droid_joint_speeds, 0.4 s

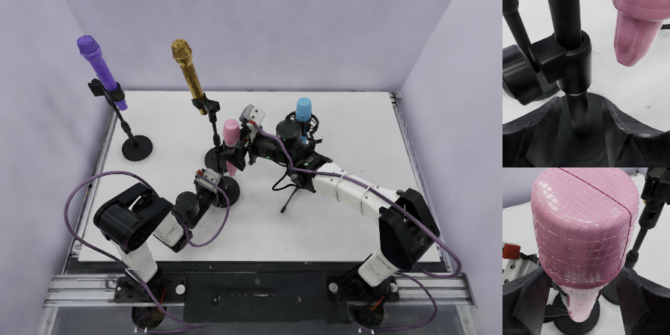R joints 40 92 66 18 -27 -2, 325 76 264, 37 92 -11, 93 -38 -2, 64. L joints -34 101 12 82 -5 -1, 318 107 73, 87 -49 -11, -49 -87 1, 43. Camera -162 14 960, 51 0 -86, 0 -100 0

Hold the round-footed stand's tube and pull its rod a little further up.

[0.00, 0.00, 0.00, 0.00, 0.00, 0.00, 0.35, 0.00, 0.00, 0.00, 0.00, 0.01, 0.00, 0.60]
